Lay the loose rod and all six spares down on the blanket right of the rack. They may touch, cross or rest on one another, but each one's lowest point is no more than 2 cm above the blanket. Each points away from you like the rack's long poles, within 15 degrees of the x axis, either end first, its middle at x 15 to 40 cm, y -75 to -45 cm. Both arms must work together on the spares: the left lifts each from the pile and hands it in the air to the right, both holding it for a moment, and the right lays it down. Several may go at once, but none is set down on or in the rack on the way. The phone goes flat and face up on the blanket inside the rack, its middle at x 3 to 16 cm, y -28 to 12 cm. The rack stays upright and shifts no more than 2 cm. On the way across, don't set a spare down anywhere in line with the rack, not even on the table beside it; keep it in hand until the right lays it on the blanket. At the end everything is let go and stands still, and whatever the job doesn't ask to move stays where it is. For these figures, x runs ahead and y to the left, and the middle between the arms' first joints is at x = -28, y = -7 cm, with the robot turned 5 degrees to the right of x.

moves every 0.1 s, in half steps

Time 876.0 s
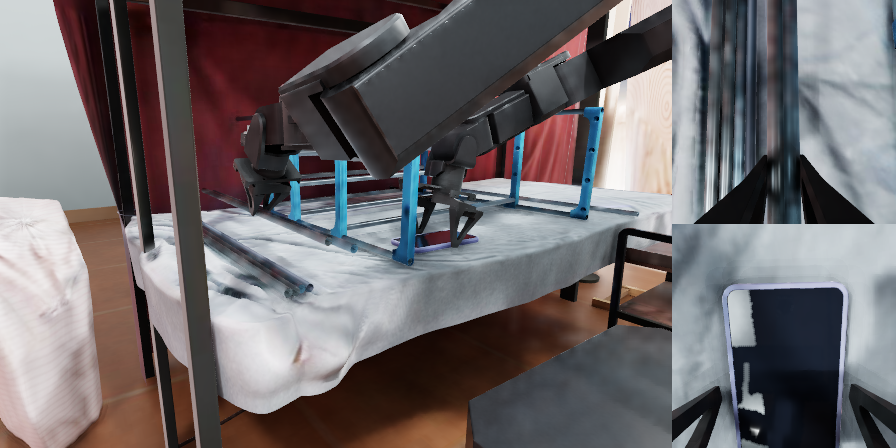C512 R551548436483598490453501588099e619465476 L467532433471585543583501555023e511482340

R494494508
R495494507
R497496508
R498498506
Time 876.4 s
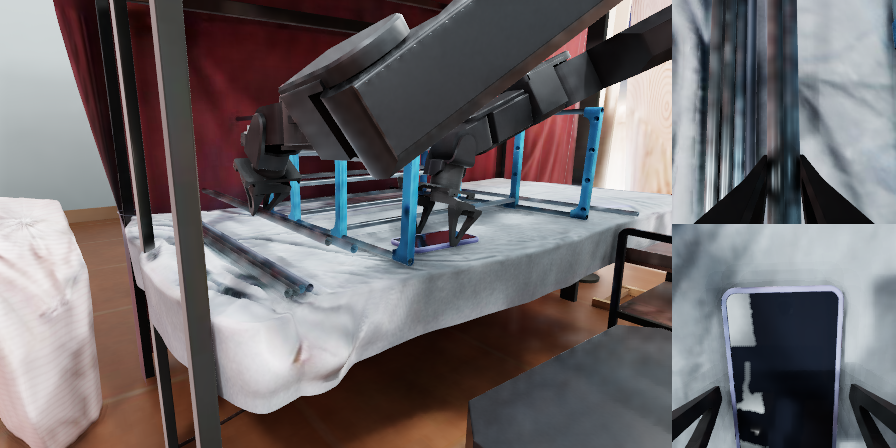C512 R550548437482598490453501588099e619465476 L467532433471585543583501555023e511482340

R500500507
R499500504
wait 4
R500476503 L491472496500504500490
R502454504 L484442491500508500490
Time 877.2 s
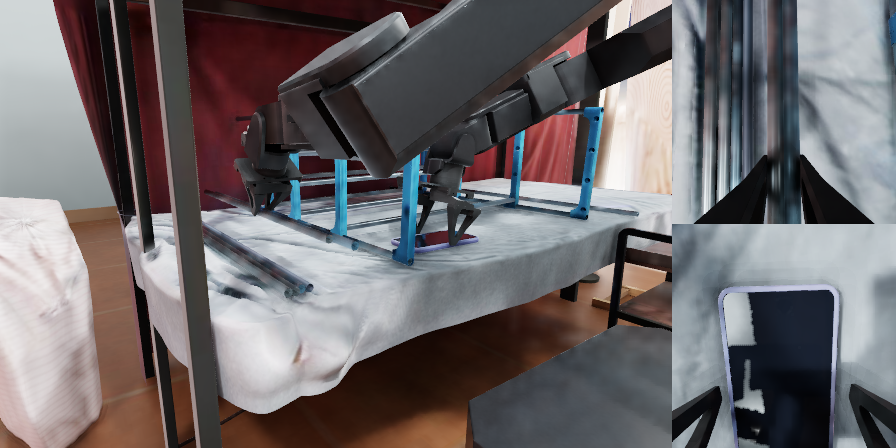C512 R550546437483598490453500588099e620464477 L468531432473586543584499554023e510480339

R504418508 L463400484502510504490
R511396515499496502500 L453372484504512505490
R519376528502494501491e544446545 L449360482504514505490
R523368530502494501491e547442545 L454360482502514504490
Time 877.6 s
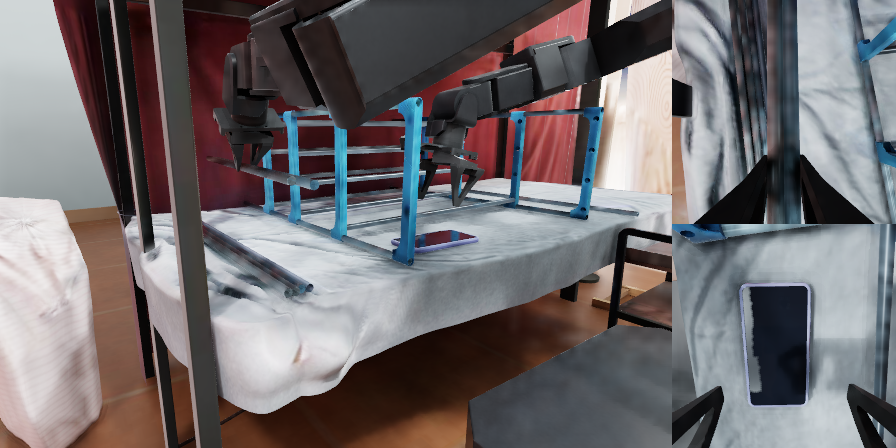C512 R552527441484598491452500588092e624454483 L463508430479586547590499543023e506470336

R524364529497494505487 L463368486502518504490
R530360538500492503493 L475376494502522504490
R533364550497492508490 L500396510500528503490
R537374555495494511494 L522406528502536501490
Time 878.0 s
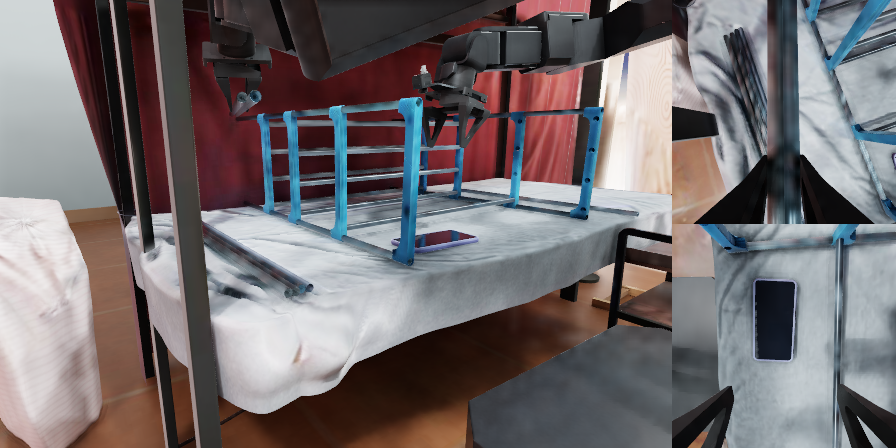C512 R557501448482598487447501585078e635441491 L463484431488585551598500522023e503461338

R546384571491498516490 L553420547502544501490
R548386575491496520494 L571434562501550498490e483460552
R550388582488498524490e613442530 L593454573500552497490e484460557
R549388583487500522494e610448521 L588462562496548502490
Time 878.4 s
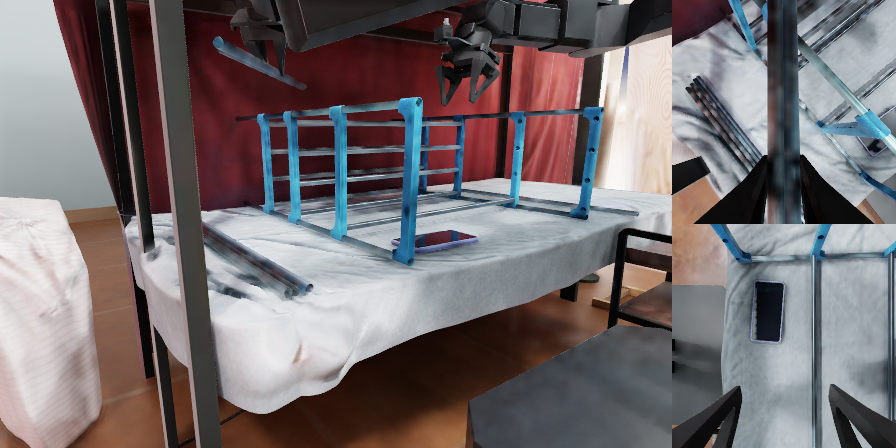C512 R566480462470593478443501582065e654432497 L479470442508585553599500486023e500454347

R545394590490500522490 L602476559497546500490
R537402594487500522494 L612486564499542502490
R524424598487502518494 L628500561499542502490e496482551
R515436601490504518500 L632504556500542503490e496480551
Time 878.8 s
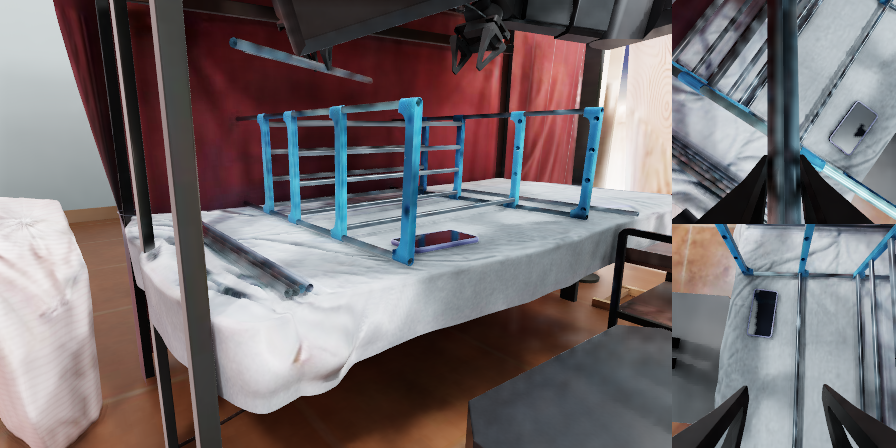C512 R573464478459586468439500579056e668428499 L501468453523585548591499459023e499454358

R503458583491504513500 L631508550498540503490
R497474574493504510500 L636510554499540502490
R496486544495504504500 L641510557499542502490
R495492518497506500500 L639508553499540502490e510480583
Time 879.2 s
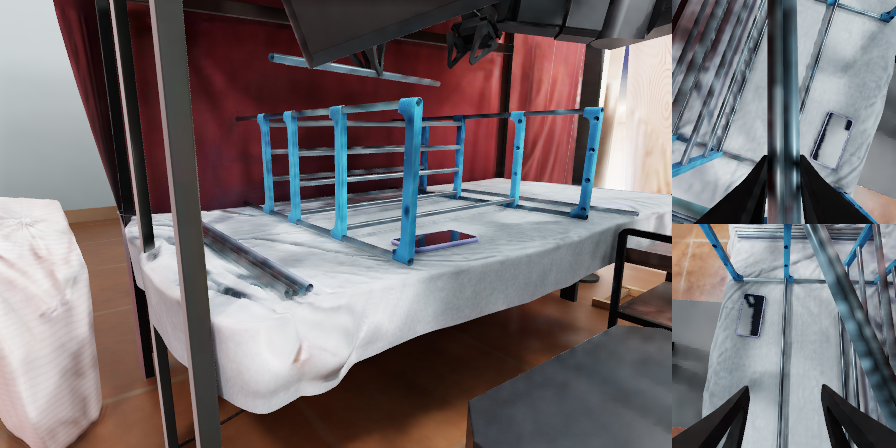C512 R573460490454582466441500580055e670427499 L528469464535585540577499436023e501454371

R498494499e501482498 L622506549502536501490e510466576
R501494496e502480497 L603506538499532504490
R502512497 L580508532499524502490
R502528494 L569510527497520500490
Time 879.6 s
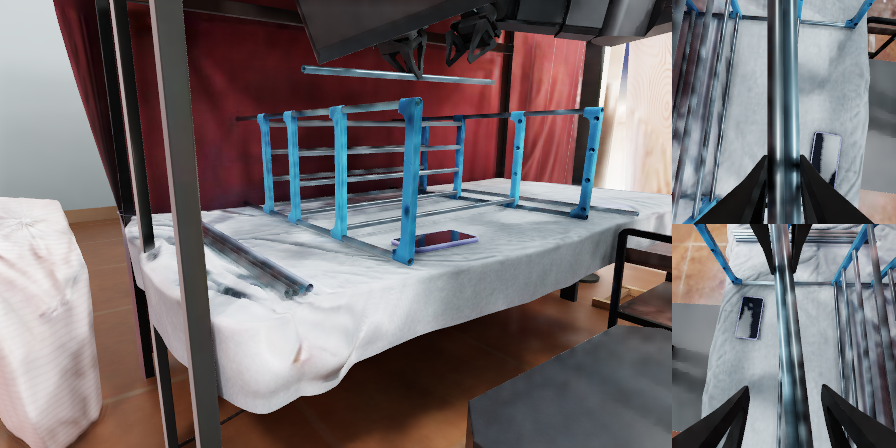C512 R573459490453582466441499581055e670426499 L546470470541584534564500423023e503451384

R502552497 L531506515497510500490e503460524
R504570491 L505500506e495444504
R507568490 L484500501497498508490
R507552490 L484504499
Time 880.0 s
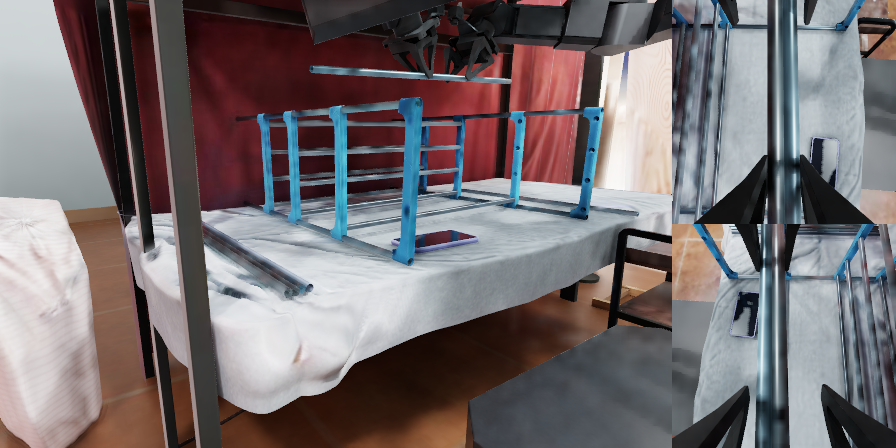C512 R572469490453582467441499581055e669431499 L552469472543585531558500419023e503445387

R506530495 L493508500e498476496
R506518495 L493506500e498478496
R506512495 L487500501
R506512495 L490498503
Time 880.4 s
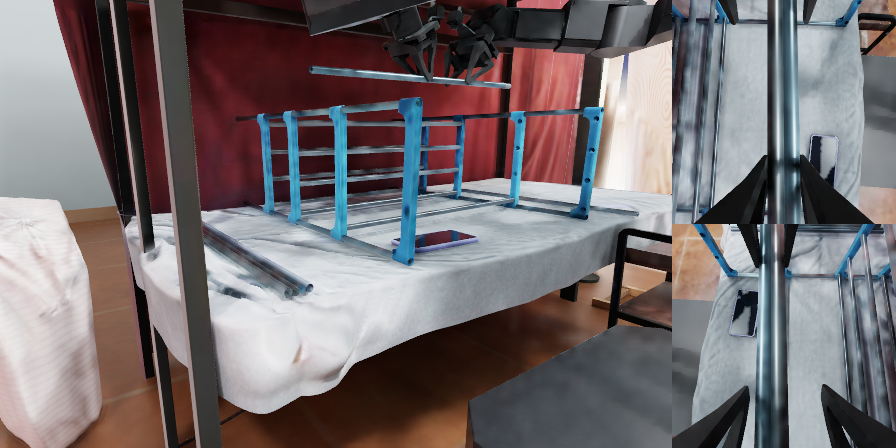C512 R572470490453582467441499581055e669432500 L551471472542585530558499419023e503442387

R506512495 L495498504
R506512495
R507512497498500499460
R506510502498500499460
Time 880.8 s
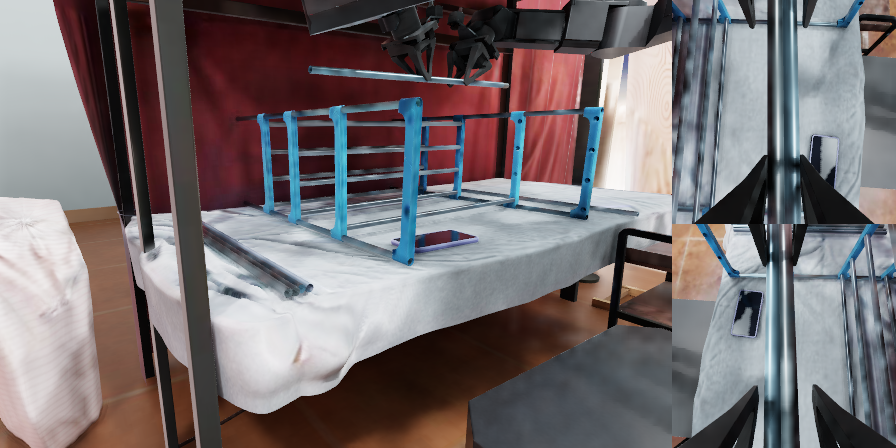C512 R572471489453582466440500580041e669432500 L551471472542585530559499419023e503442387

R505508503500500500460
R502504504500500500477
R502504504501502498477
R502502504501502498477
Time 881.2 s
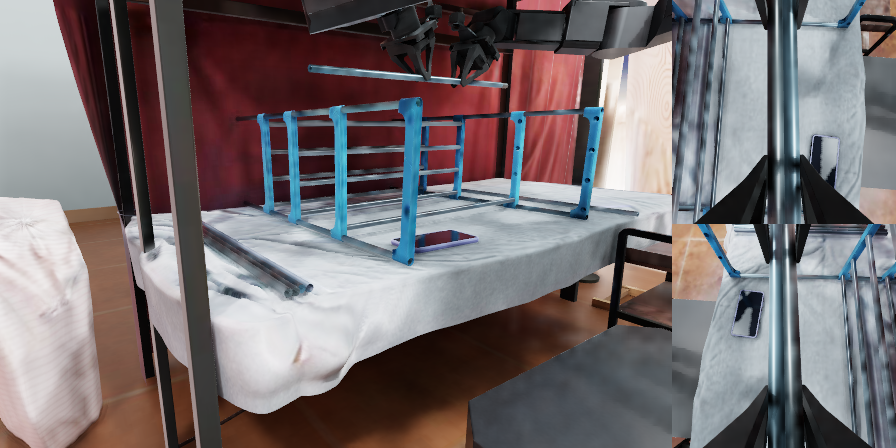C512 R573472489453581465440500580023e670433500 L551470472542585531559500419023e503442387

R503502502
R502502504
R502502504
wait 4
L501498498501500498514
L500498497
R515500513500508500490 L490490493500500500527e496468488
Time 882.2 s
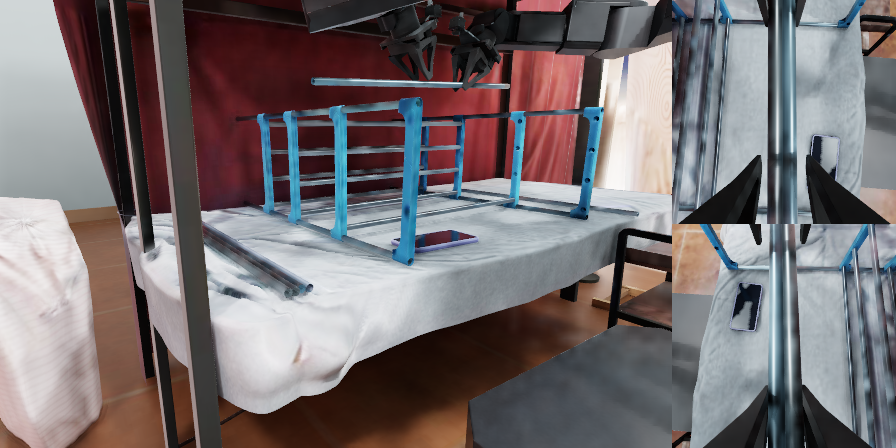C512 R574473491455583468442500581023e672433500 L551470472543585531559499419037e503441386

R520488514497514505490 L485484490500500500517e494456484
R547486530498526503490 L464480478499494504509
R565484543499536504490 L457482467497490500500
R586482555499544504490 L436492452498480499500
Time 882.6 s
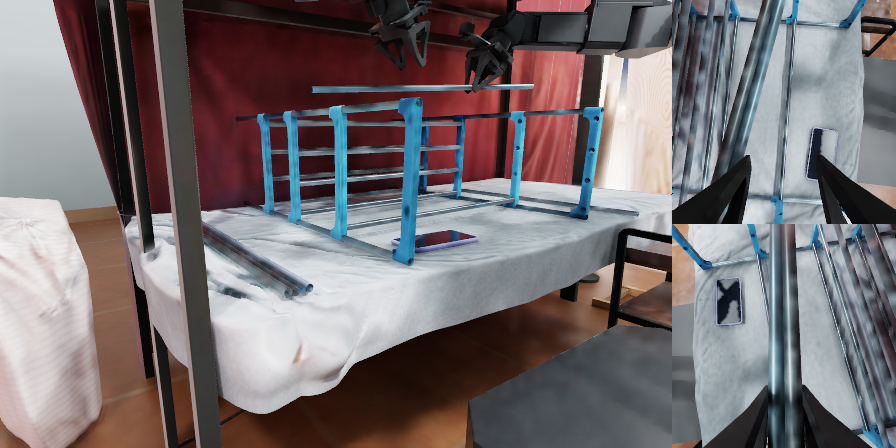C512 R586474501449583480465501594023e686433499 L542464468541585534564500423049e501434378

R594480561501548506490 L426496446500472500500e483480410
R594476558501548506490e612520473 L409506431500462500500e486486388
R591476559501548506490e601522471 L400516423499456502500
R589478555500548510490 L403524420500456500500
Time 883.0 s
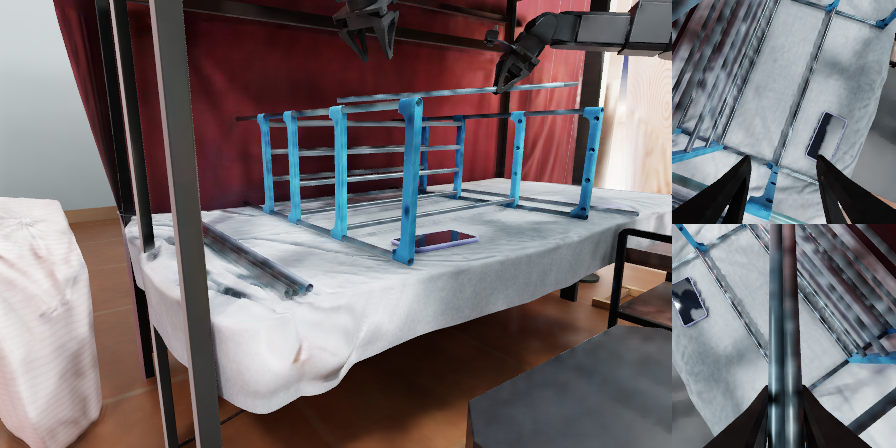C512 R608473517445584501504501600023e708435493 L522463455530584546583501445049e499432357

R593478555503548507490 L404530421498454499500
R601480551504548505490 L404534425498454499500
R600486546504548505490 L404532428500454500500
R601490541504548505490e572512453 L404546438498454499500
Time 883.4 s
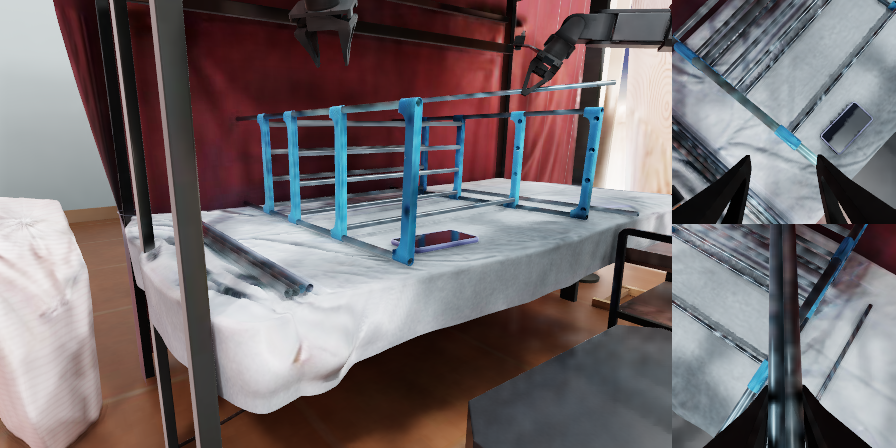C512 R631473530451584524543500590023e725434484 L500468441512583554597500477049e500432338

R601492541504548505490e564512454 L407560447497454498500
R590504536503544507490 L409582463494452498500
R582512536504538505490 L407596469494452498500
R561540528502528504490 L407610469492452497500
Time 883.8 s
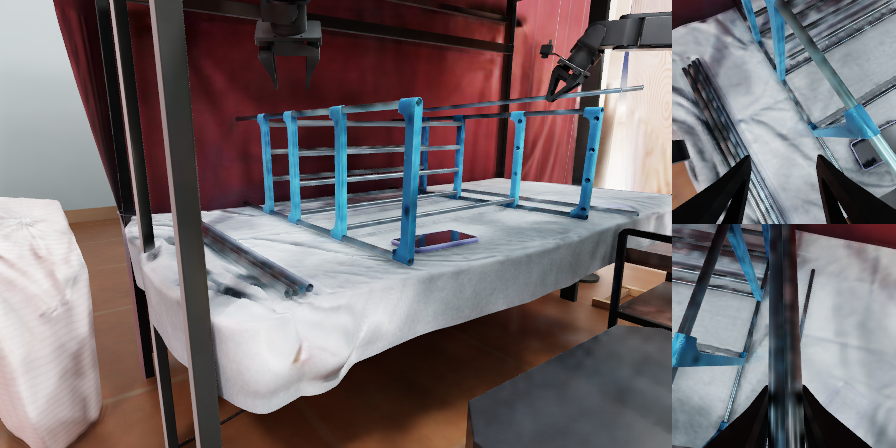C512 R652478539460583539570500572023e736435476 L482480435494582556599500511049e502434332

R544566524502522504490 L406614466492452497500e497532508
R526602516499514502490 L421620469492458497500e494538515
R518624513498508499490 L436626477495464497500
R517632514498506499490 L456628489496472499506
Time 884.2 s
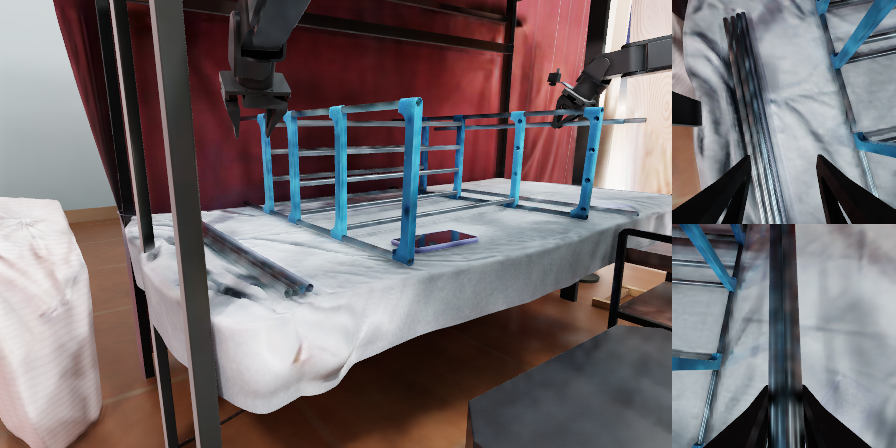C512 R660498542463582545577499564023e737439475 L466500430478583552592499539051e501440334

R510630517497506500490e479554517 L472640490494476498506
R506632516497506500490e473564520 L485652482491480496507
R489630516498506506490 L485646482491482496500
R486614520500504507490 L487618484493484495500
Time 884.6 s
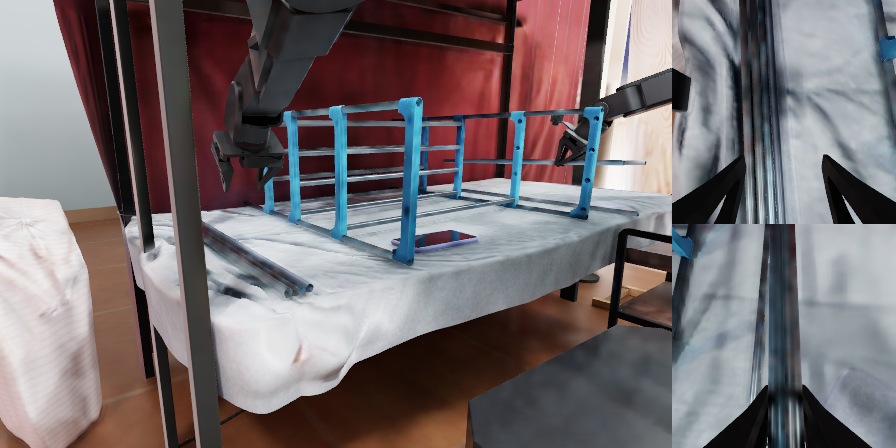C512 R665521544467583546580498560023e734447477 L462521429472583548586500550058e500447340

R495612518499506504490 L490598486495488497500e502552526
R496600512 L495558487496494499500e504536512
R488588506 L499530492
R477558506 L500506500
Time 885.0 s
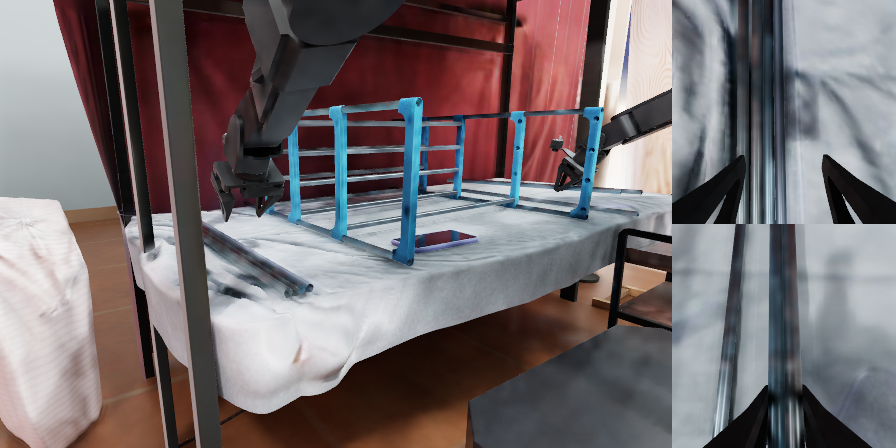C512 R668540546468582547581499558023e729456480 L461533426472585544584499555058e500453343

R477542506 L499504502
R473524500 L499506502
R470516501e486528502 L500508500
R468510500499498504516e489524502 L502506501
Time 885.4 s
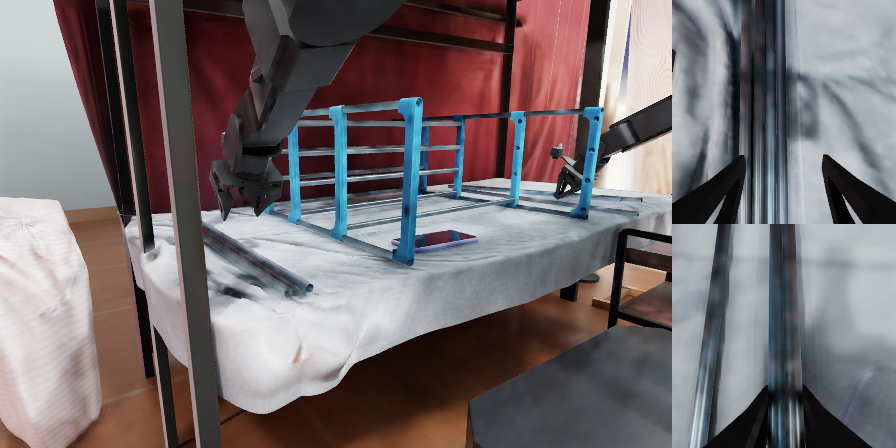C512 R670546547469583547582497558023e727459480 L460533427471585544583500555058e500453343

R466506500498500506516 L503504500
R466502500500500507515 L503506500
R467500501500500507500 L503504500
R466500500500498507500
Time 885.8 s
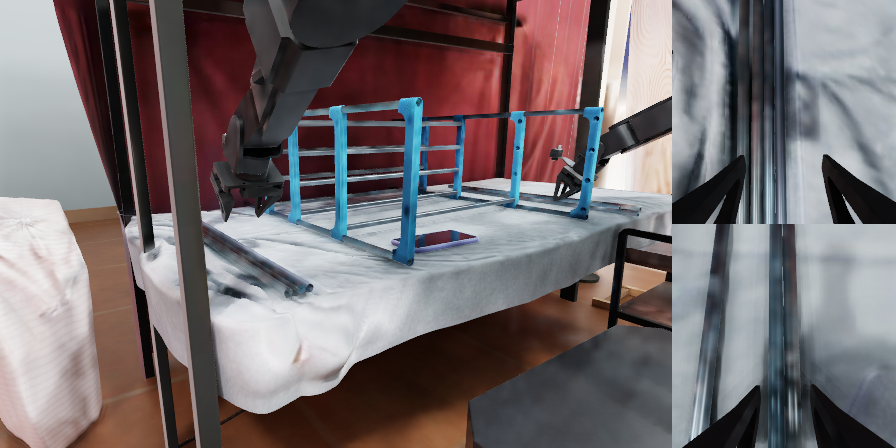C512 R669546547469583547582498558038e727460480 L461533427471585544584500555058e500453344

R466498500500498507500
R474500499
R487500501
R494500501
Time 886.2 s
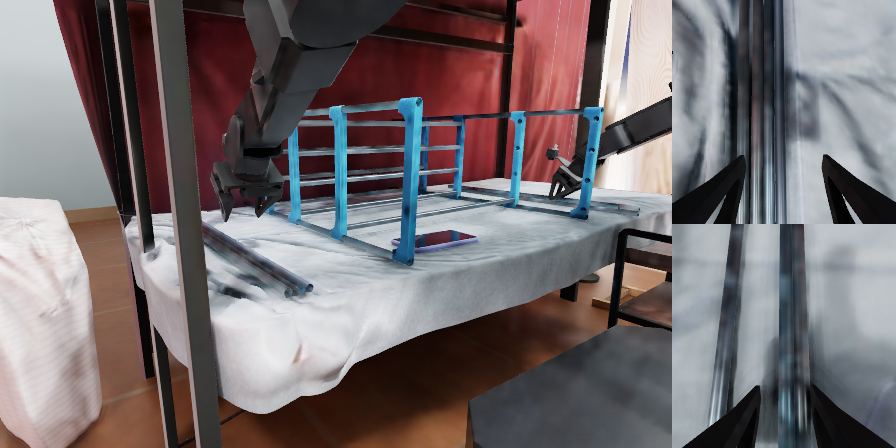C512 R666546547467582546581499558038e726461481 L461533427471585544584500555058e500453344

hold
hold
hold
hold
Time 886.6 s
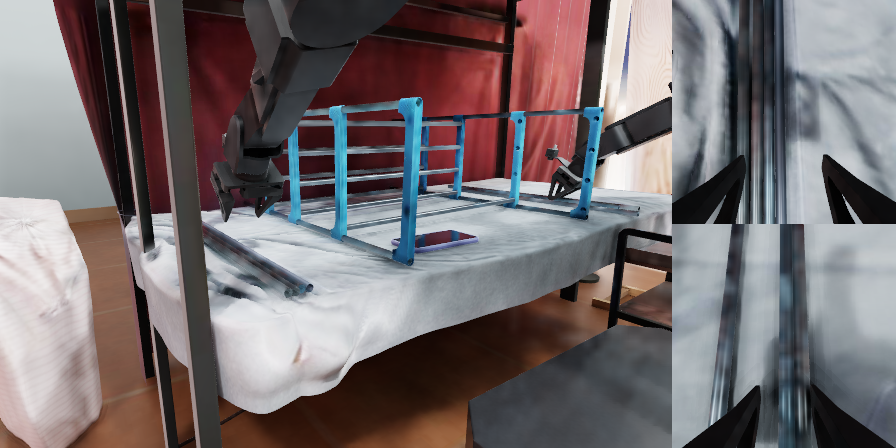C512 R666546547467582547581499558038e726461481 L461533427471585544584500555058e500453344

hold
hold
hold
hold
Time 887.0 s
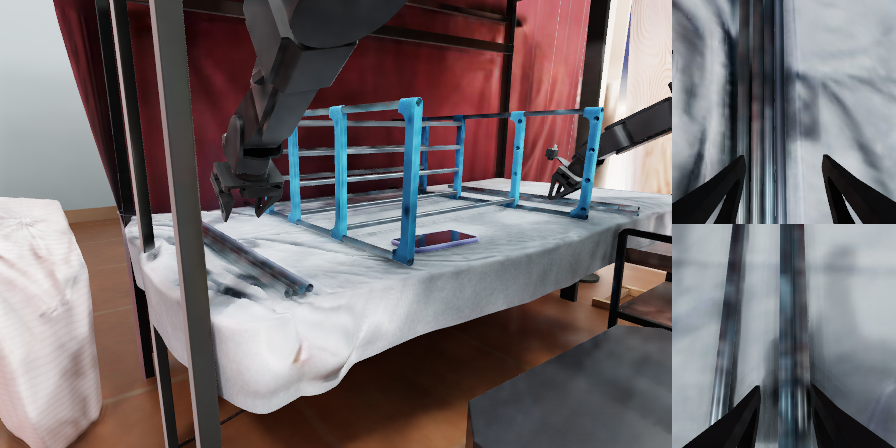C512 R666546547467582547581500558038e726461481 L461533427471585544584500555058e500453344

hold
hold
hold
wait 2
R500480500 L500516500498500503500
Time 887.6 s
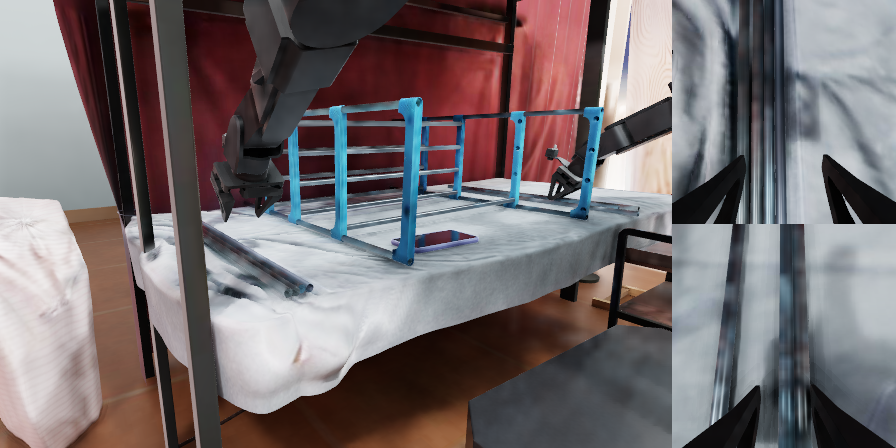C512 R665546547467582546581500558038e726461481 L461533427471585544584500555058e500453344

R500460500 L500530500495500507500
R497428500503498500500 L506550502491500509496
R493400503504494501500 L509558501489500509500
R495366511508492503500 L510554497491500506500
